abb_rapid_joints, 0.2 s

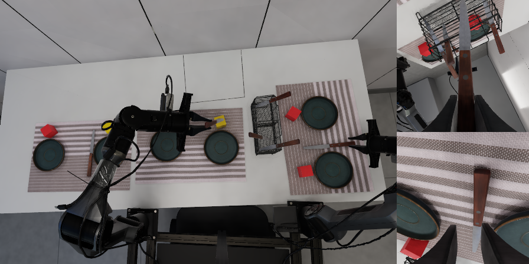R joints -53 115 -65 29 60 12, 255 -496 63, 24 41 -88, -96 -3 -27, 21. L joints -17 94 -78 -56 66 -65, 307 27 296, 4 -81 -58, 90 -22 37, 15. Camera 146 -9 979, 20 8 -98, -5 -99 -9
T_ROB_R: MoveAbsJ [-53.1,114.7,-64.6,29.2,60.4,12.3], vmax, fine, tool0;
T_ROB_R: g_MoveTo 21.2;
T_ROB_L: MoveAbsJ [-17.2,93.9,-78.1,-55.7,65.9,-65.3], vmax, fine, tool0;
T_ROB_L: g_MoveTo 15.2;

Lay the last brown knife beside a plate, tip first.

T_ROB_R: MoveAbsJ [-46.2,109.1,-64.4,25.3,62.2,20.3], vmax, fine, tool0;
T_ROB_R: g_MoveTo 28.1;
T_ROB_L: MoveAbsJ [-16.5,92.0,-75.5,-50.7,65.5,-61.5], vmax, fine, tool0;
T_ROB_L: g_MoveTo 10.1;
